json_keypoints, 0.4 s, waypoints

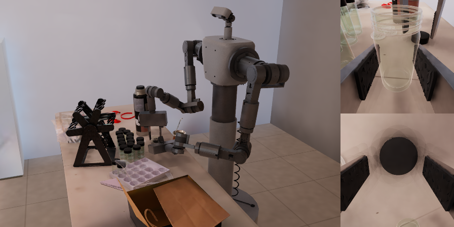R 355 -213 32, -11 -2 -99, -87 48 8, 61. L 394 -83 51, 8 -96 -28, -100 -9 1, 36. Camera 939 1680 916, -32 -88 -34, -94 34 0
{"right": {"points": [367.7, -210.8, 151.0, 390.2, -232.3, 28.3, 319.8, -193.6, 35.1]}, "left": {"points": [383.8, 31.8, 84.7, 365.7, -85.4, 51.3, 421.9, -80.3, 50.6]}}

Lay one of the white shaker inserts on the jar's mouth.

{"right": {"points": [445.9, -224.9, 158.0, 472.1, -254.5, 37.8, 416.6, -196.6, 38.2]}, "left": {"points": [382.9, 29.8, 86.5, 368.8, -87.1, 53.2, 416.2, -83.0, 52.7]}}
